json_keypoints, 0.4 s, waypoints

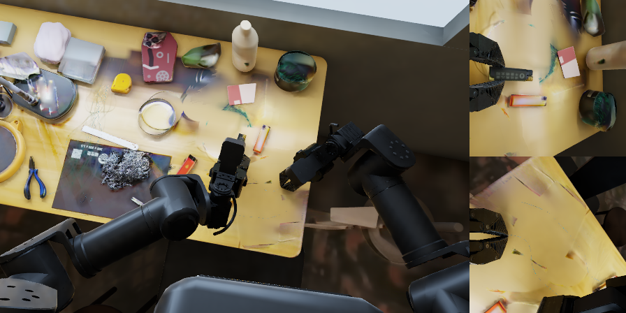R 302 -88 20, -35 33 -88, 69 72 0, 0. L 355 58 44, 61 -5 -79, -10 -100 -1, 21. Camera 179 31 928, 19 3 -98, 17 -98 0
{"right": {"points": [343.7, -128.2, 124.6, 294.8, -95.2, 19.6, 308.8, -80.8, 19.6]}, "left": {"points": [281.5, 63.8, 138.3, 353.2, 37.3, 43.6, 357.1, 77.9, 44.0]}}

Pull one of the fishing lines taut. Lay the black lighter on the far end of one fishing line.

{"right": {"points": [376.8, -134.6, 123.2, 327.8, -101.9, 18.1, 341.6, -87.4, 18.1]}, "left": {"points": [225.6, -25.5, 134.9, 298.0, -42.6, 40.2, 300.0, -22.7, 40.3]}}
